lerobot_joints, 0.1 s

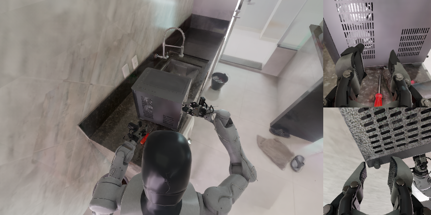R joints -17 -40 48 -89 84 39 30, 542 -112 362, 41 91 -6, -30 7 -95, 36. L joints 92 -76 -86 -130 70 -8 -23, 468 157 210, 92 -38 6, -38 -92 1, 36. Camera -68 -1 1101, 62 4 -79, 8 -100 1
{"right_j1.pos": -17.5, "right_j2.pos": -40.4, "right_j3.pos": 47.6, "right_j4.pos": -88.5, "right_j5.pos": 84.2, "right_j6.pos": 38.8, "right_j7.pos": 30.3, "right_grip.pos": 30, "left_j1.pos": 92.3, "left_j2.pos": -75.6, "left_j3.pos": -85.7, "left_j4.pos": -130.0, "left_j5.pos": 70.2, "left_j6.pos": -7.6, "left_j7.pos": -22.7, "left_grip.pos": 30}

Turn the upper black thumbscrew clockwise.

{"right_j1.pos": -17.7, "right_j2.pos": -39.1, "right_j3.pos": 47.7, "right_j4.pos": -88.9, "right_j5.pos": 83.0, "right_j6.pos": 38.0, "right_j7.pos": 32.1, "right_grip.pos": 30, "left_j1.pos": 92.3, "left_j2.pos": -75.6, "left_j3.pos": -85.7, "left_j4.pos": -130.0, "left_j5.pos": 70.2, "left_j6.pos": -7.6, "left_j7.pos": -22.7, "left_grip.pos": 30}
